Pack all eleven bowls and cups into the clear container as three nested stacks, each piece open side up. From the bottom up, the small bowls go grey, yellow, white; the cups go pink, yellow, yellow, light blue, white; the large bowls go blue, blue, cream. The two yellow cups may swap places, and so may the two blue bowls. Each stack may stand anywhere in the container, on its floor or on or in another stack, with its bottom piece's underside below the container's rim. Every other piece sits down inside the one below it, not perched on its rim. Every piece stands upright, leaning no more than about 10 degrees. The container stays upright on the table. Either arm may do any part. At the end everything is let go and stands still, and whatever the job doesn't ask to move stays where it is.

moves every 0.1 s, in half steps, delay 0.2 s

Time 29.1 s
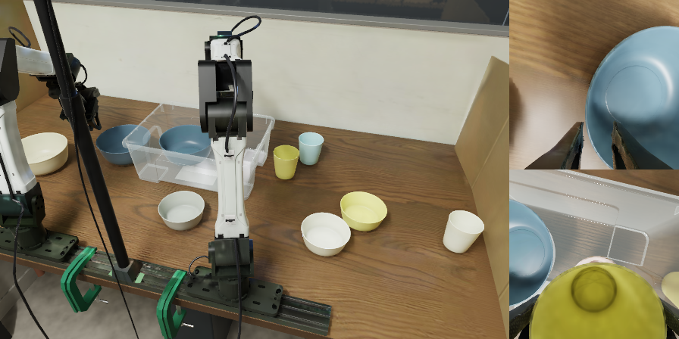C538 R485635486502591541600501495076 L378656500519593531598481497023

R500494500 L500494502
R500494500 L500494502
R500494500 L500494502
R500494500 L500494502
R500494500 L500494502
R500494500 L500494502
R500494500 L500494502
R500494500 L500494502
R500494500 L500494500
R500496500 L500494502
R500496500 L500494502
R500496500 L500494502
R500496500 L500494502
R500496500 L500494502
R500504500 L500508504502500500510
R500514500 L502520506502502500510
R500536496 L502538504500502500505
R500548494 L502560496494500500500
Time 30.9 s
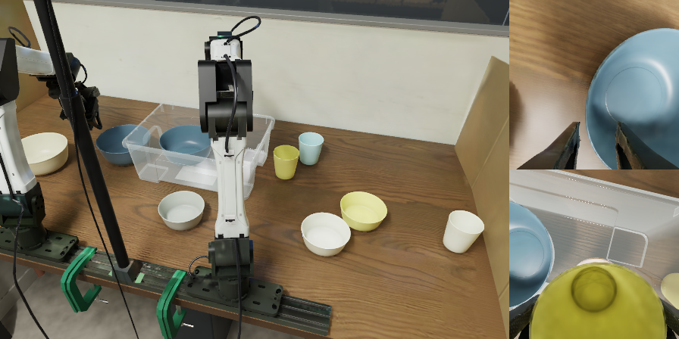C538 R485636487502591541600500495076 L378656501519592533598481496032

R500556492 L503572490490500499500
R500556492 L501576488488500499500
R500552492 L501568486488500499500
R500548492 L503556486488500499500
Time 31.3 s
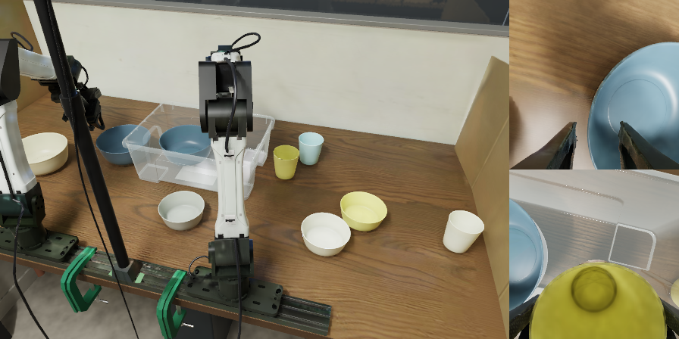C538 R485647487502591541600500495076 L378661503519591536598482495032

R500538494 L503546484488500499500
R500532494 L501540484490500499500
R500526496 L503536484490500499500
R500520496 L503534484490500499500
